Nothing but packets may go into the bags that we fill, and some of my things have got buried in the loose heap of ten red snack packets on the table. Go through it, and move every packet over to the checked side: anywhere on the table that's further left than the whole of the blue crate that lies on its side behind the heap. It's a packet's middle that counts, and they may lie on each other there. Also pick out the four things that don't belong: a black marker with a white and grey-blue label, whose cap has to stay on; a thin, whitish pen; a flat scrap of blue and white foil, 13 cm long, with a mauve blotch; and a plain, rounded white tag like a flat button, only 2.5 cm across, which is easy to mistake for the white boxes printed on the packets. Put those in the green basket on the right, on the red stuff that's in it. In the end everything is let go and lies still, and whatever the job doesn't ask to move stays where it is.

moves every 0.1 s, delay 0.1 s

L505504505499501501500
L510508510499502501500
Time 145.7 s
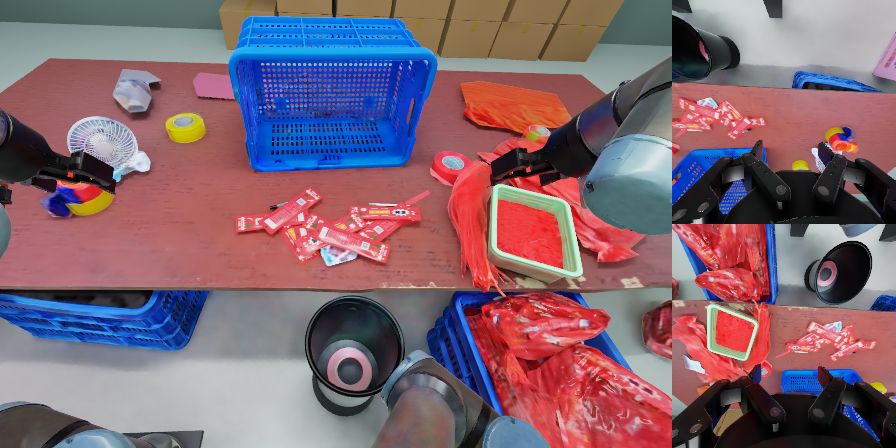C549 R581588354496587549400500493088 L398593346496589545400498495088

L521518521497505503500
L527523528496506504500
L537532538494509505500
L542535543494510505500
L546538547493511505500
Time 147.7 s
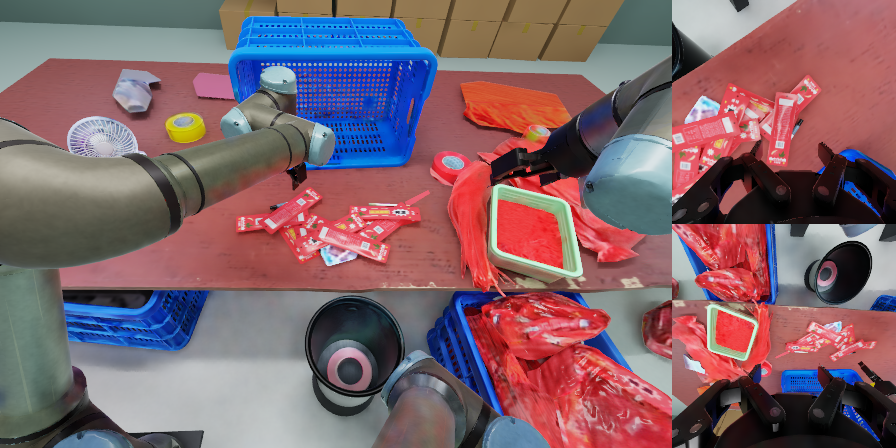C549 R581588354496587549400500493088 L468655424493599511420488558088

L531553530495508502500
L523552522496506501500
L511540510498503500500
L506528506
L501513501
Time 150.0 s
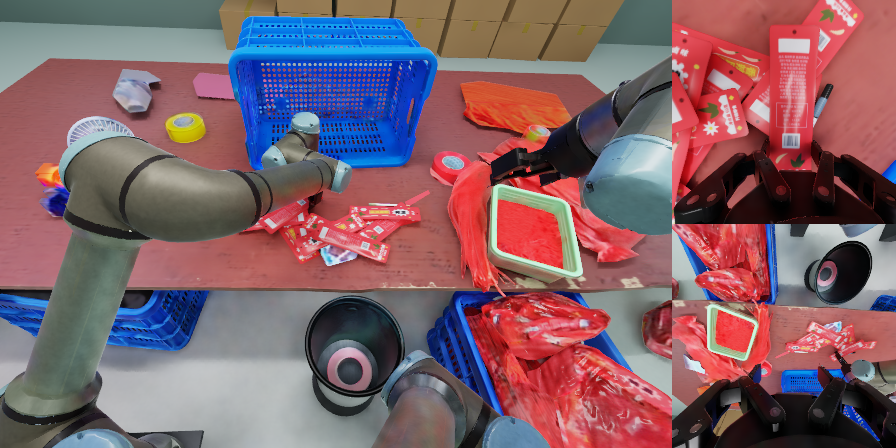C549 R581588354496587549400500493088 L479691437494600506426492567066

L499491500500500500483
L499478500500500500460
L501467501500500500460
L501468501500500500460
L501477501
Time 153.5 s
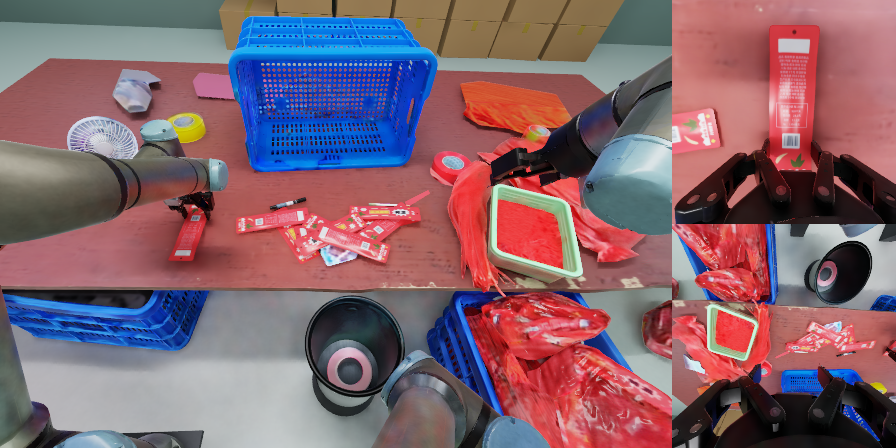C549 R581588354496587549400500493088 L395690415500600500400500497065

L500510499499500500524
L499505499499500500524
L499504499499499500515
L499502499
L499502499
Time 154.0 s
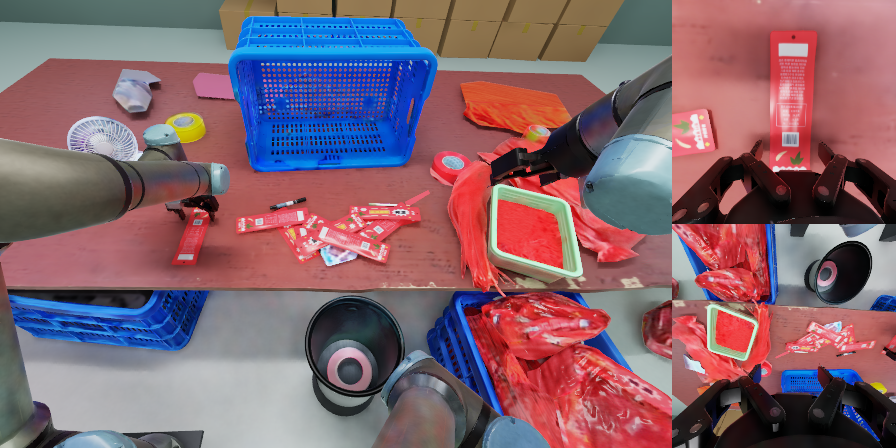C549 R581588354496587549400500493088 L395693415500600500400500497088

L499502499
L499502499
hold
hold
hold
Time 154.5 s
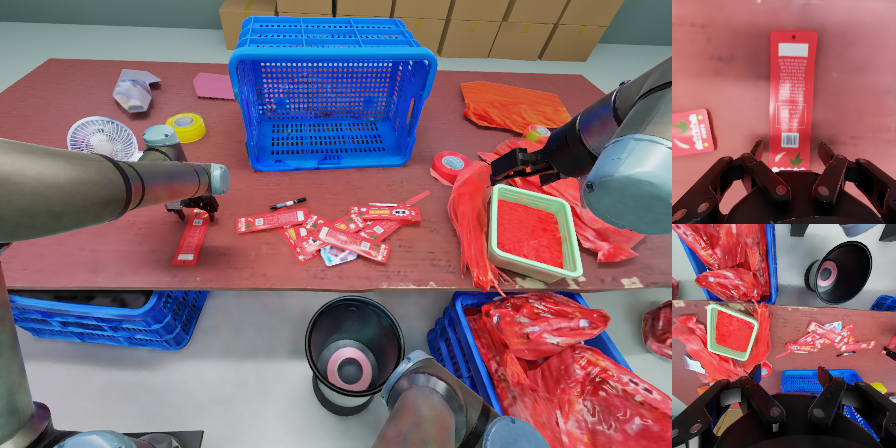C549 R581588354496587549400500493088 L395693415500600500400500496088

hold
L500493500
L501486500
L507466499500499500500
L513451498501497500500
L535446494502491500500
L551454489502486501500
L569472485502481501500
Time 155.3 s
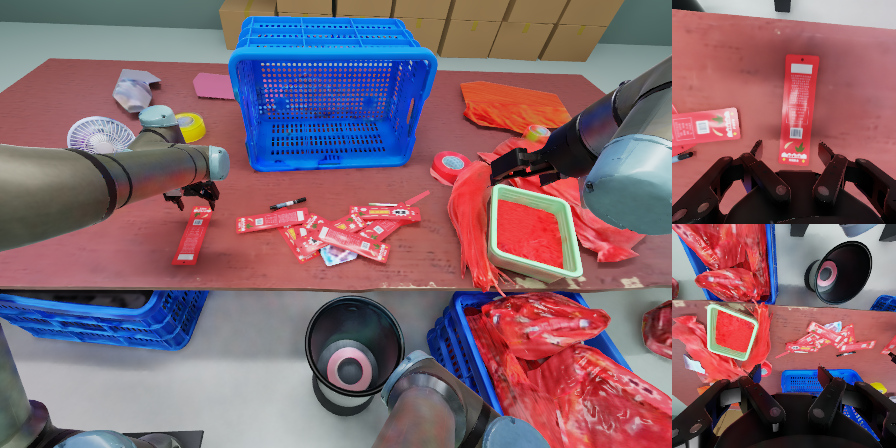C549 R581588354496587549400500493088 L402677413500600500401500489088

L573486484501480501500
L577497483502479500500
L577497483502479500500
L576498483502479500500
L577498483502479500500
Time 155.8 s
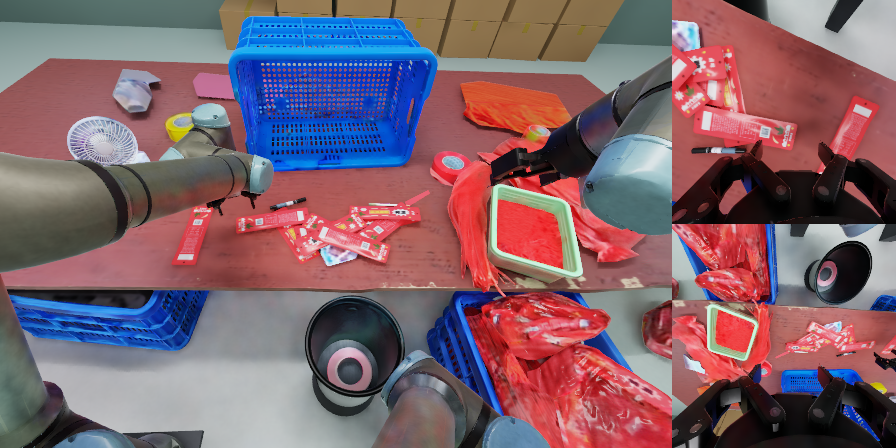C549 R581588354496587549400500493088 L435673407498600502409499458088

L577498483502479500500
L577498483503478500500
L577497484502478500500
L577499483502479500500
L577499483502479499500
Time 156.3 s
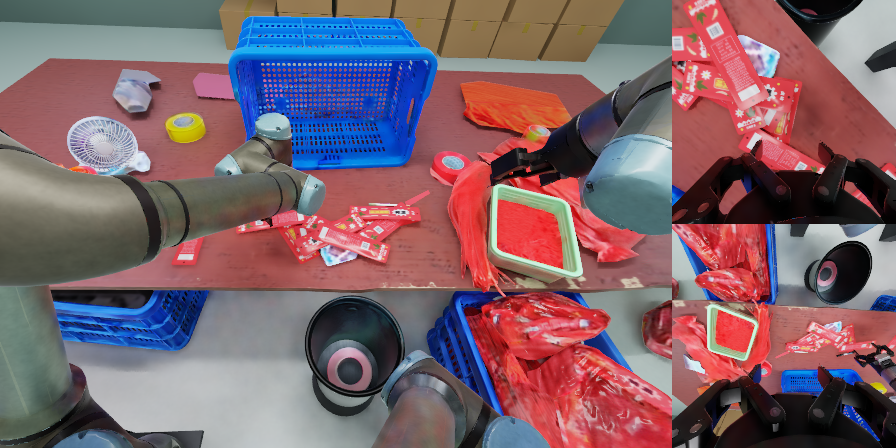C549 R581588354496587549400500493088 L470672401497600504428501430088

L577500482503479499500
L577500483502479499500
L577500482502479500500
L569505485502481499500
L562509486502483499500
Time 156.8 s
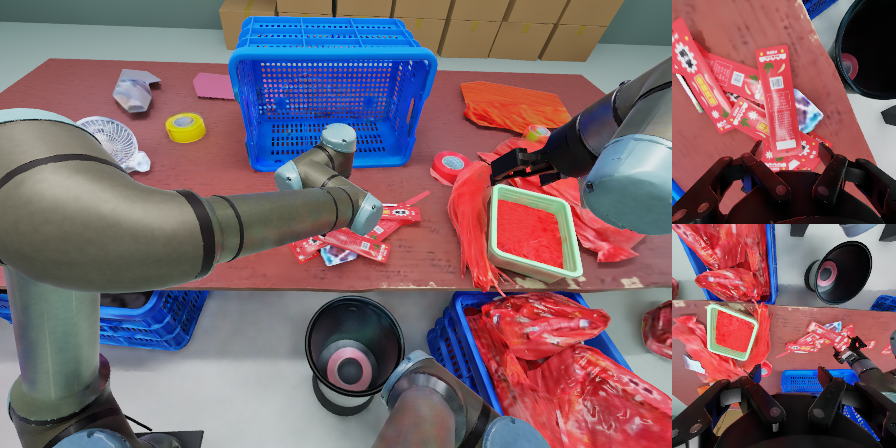C549 R581588354496587549400500493088 L508673394496600507458504409088

L540514491501489499500
L524514495501494500500
L507509499
L504504499
hold
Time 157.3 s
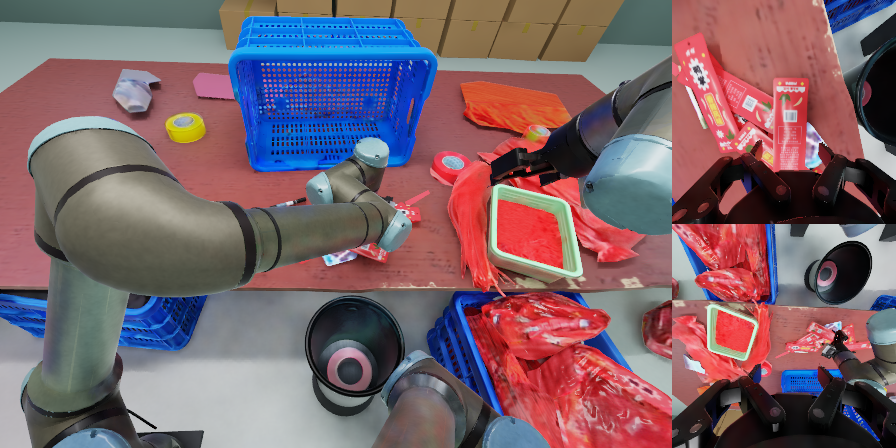C549 R581588354496587549400500493088 L519678392496600508468506406088

hold
L502505499
L502511499
L502521499
L502526500499500500500
L501524500
L501519501
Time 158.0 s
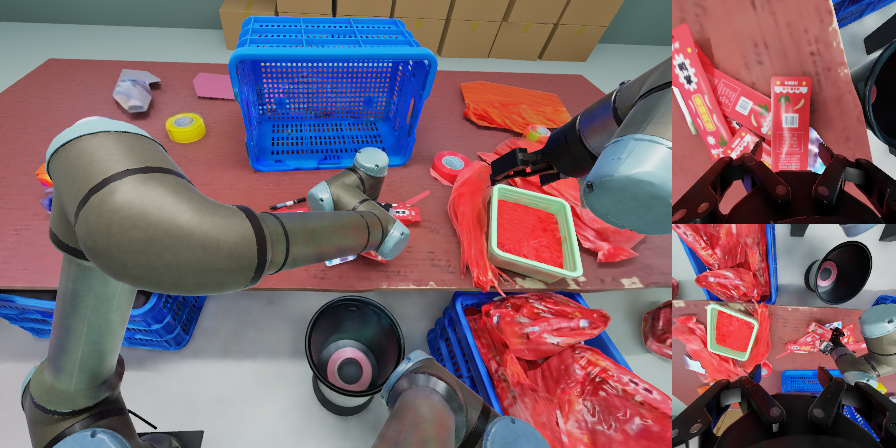C549 R581588354496587549400500493088 L519685392496600507468505406088

L500509501
L500505501
L499500500500500500464
L500500500500500500464
L500500500500500500467
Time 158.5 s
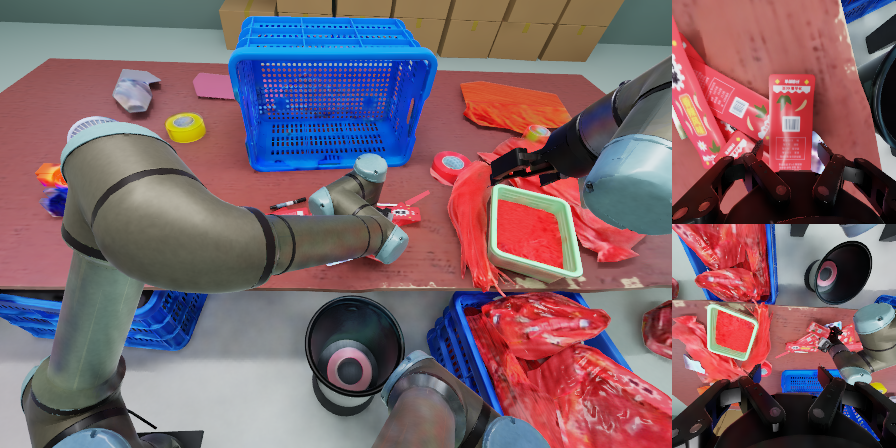C549 R581588354496587549400500493088 L519689392496600507468505406077

L500500500500500500484
L500495500500500500482
L500490500500500500483
L500478500500500500460
L501468501500500500460
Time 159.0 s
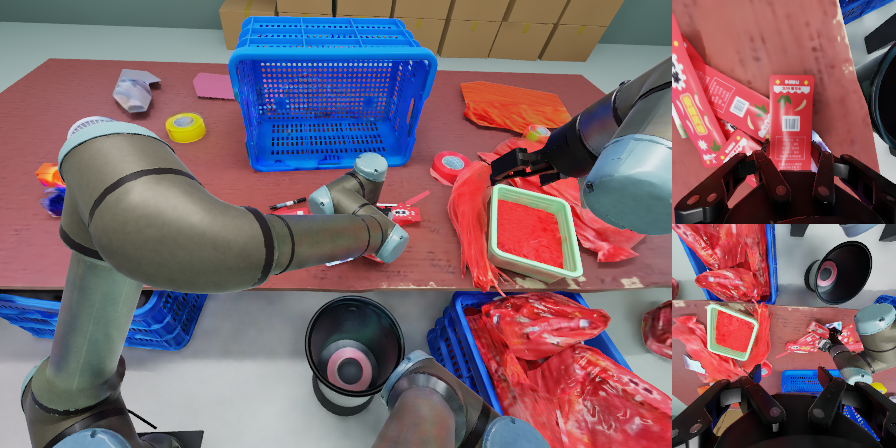C549 R581588354496587549400500493088 L519686392495600506468505406065

L501470501500500500460
L501478501
L500489500
L500493501
L500497501
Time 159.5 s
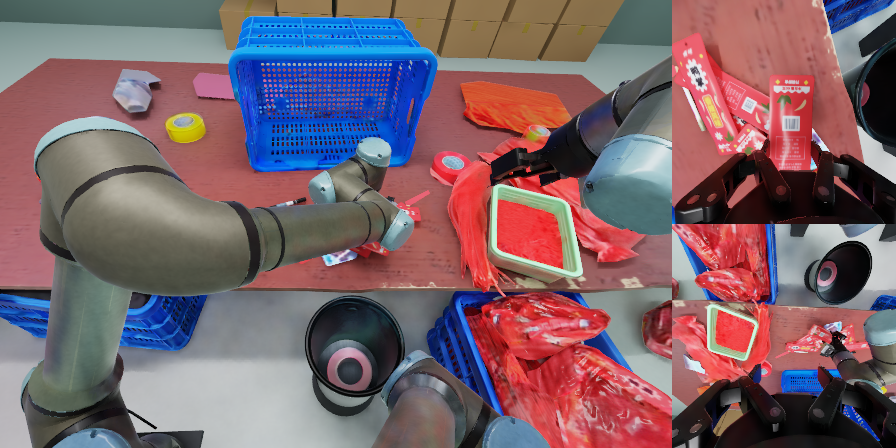C549 R581588354496587549400500493088 L519678392495600506468504406065

hold
hold
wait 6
L493500500500502500490
L485500501500504500490
L468501503499509500490
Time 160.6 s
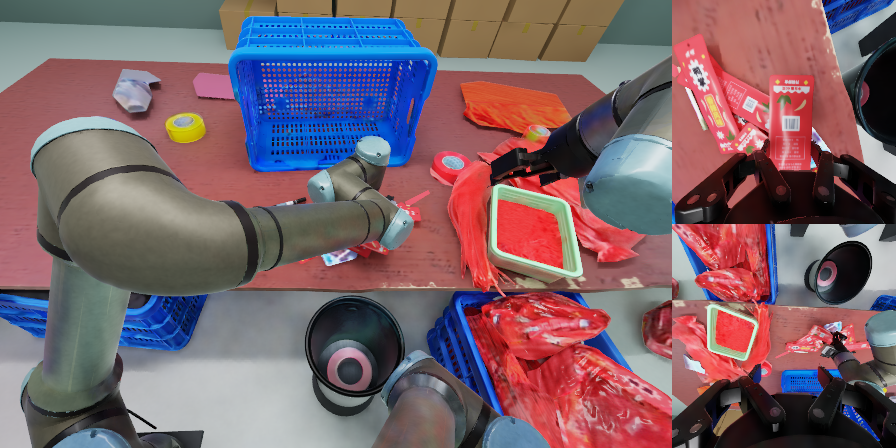C549 R581588354496587549400500493088 L518677392496600507466505406065

L457501505499512501490
L440501506498517501490
L432500507498519501490
L425500507498521501490
L426500507498520501490
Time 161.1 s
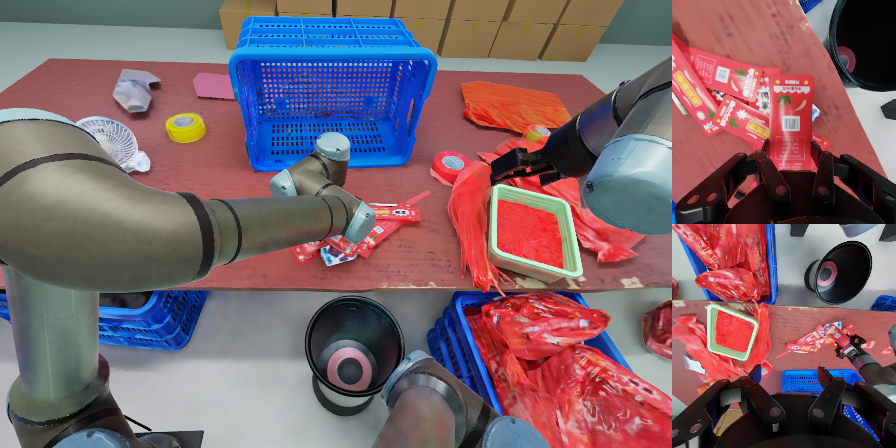C549 R581588354496587549400500493088 L495677394496600505446502416065

L426500507498520501490
L426500508498520501490
L425500507498521501490
L426501507498521500490
L426501507498521500490
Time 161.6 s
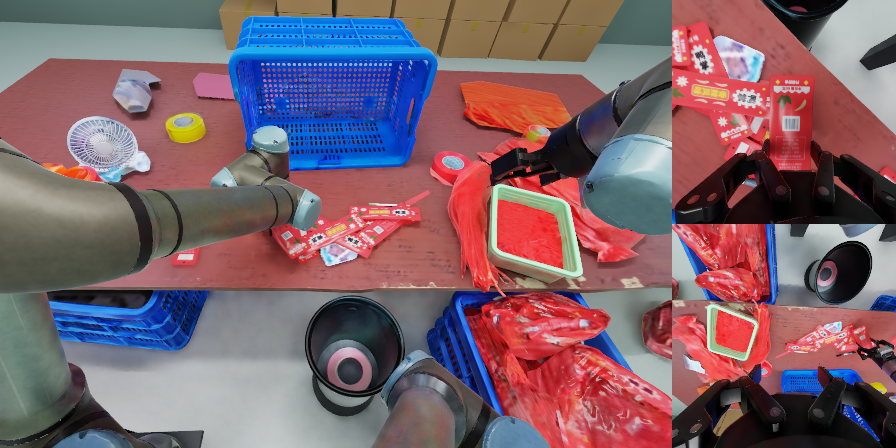C549 R581588354496587549400500493088 L461677396496600503422499438065

L426501507498521500490
L426500507498521501490
L425500507498521500490
L425501507498520500490
L426502507498520500490
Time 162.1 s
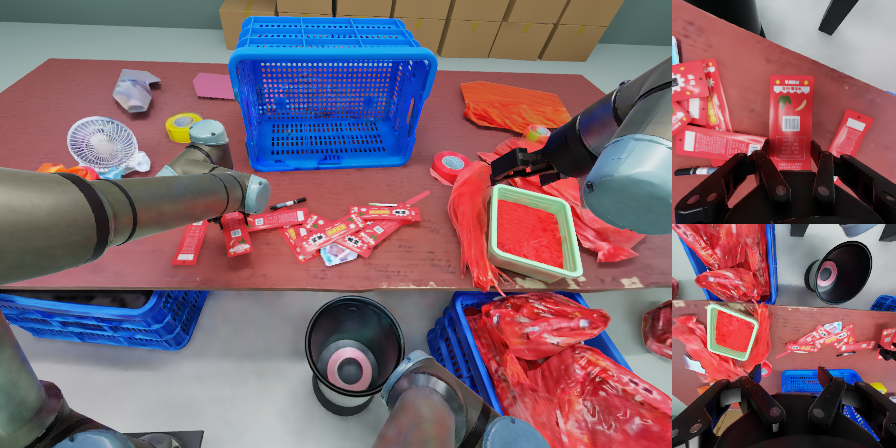C549 R581588354496587549400500493088 L427677398497600502406497467065

L428508507498520501490
L431514507498520500490
L449525505498514500490
L466531503499509500490
L487530501499504500490
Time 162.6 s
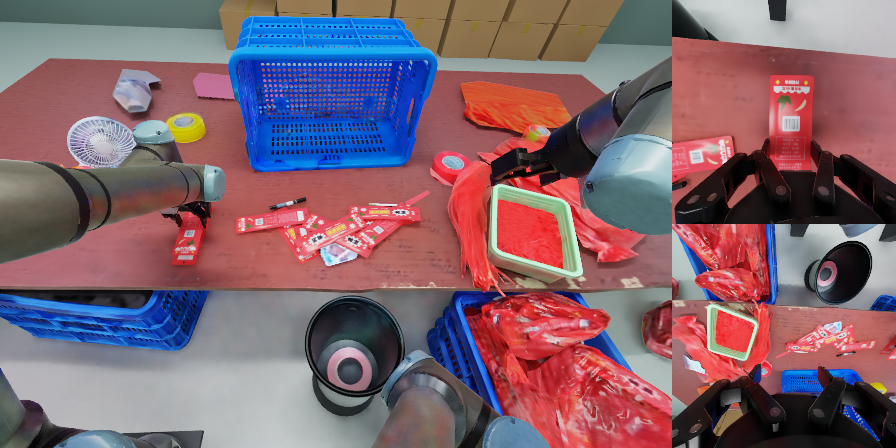C549 R581588354496587549400500493088 L398682400497600500400497494065

L494523499
L500513499500500500523
L500508499500500500524
L500504499500500500523
L501503499499500500515
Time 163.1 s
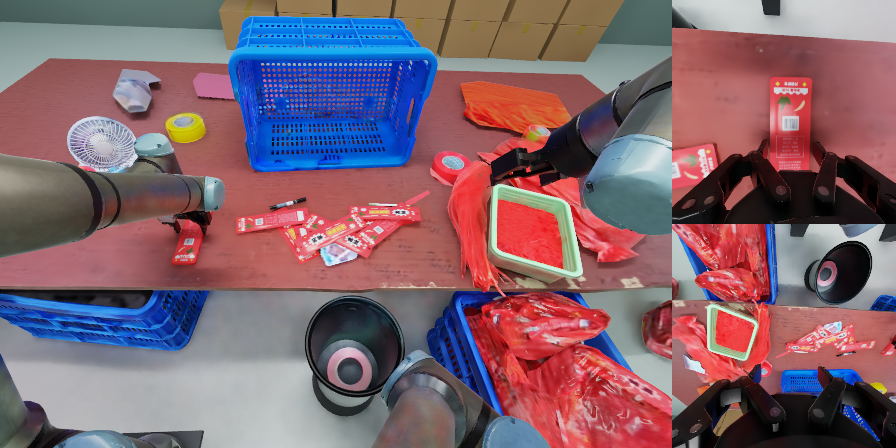C549 R581588354496587549400500493088 L395689400497600500400497496079

L501503499
L501503499
L501502500
hold
hold
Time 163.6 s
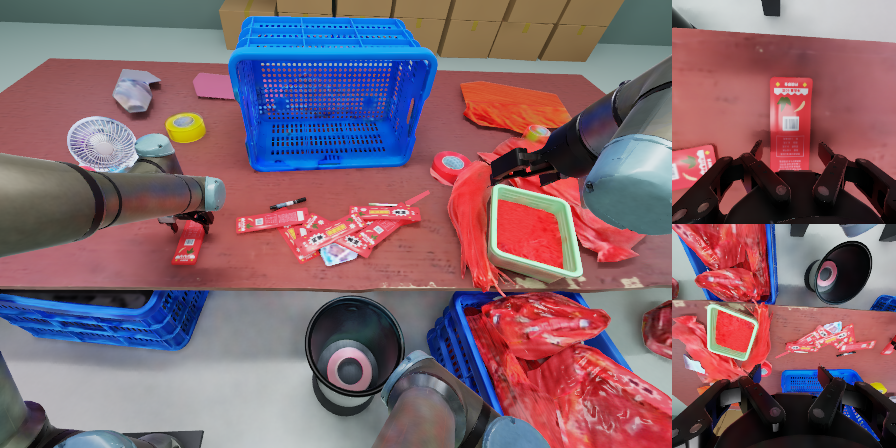C549 R581588354496587549400500493088 L395690400497600500400497496088

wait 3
L500494500
L500488500
L506472500501502500500
L512459500501504500500
L532455498501510500500
L548459497501514500500
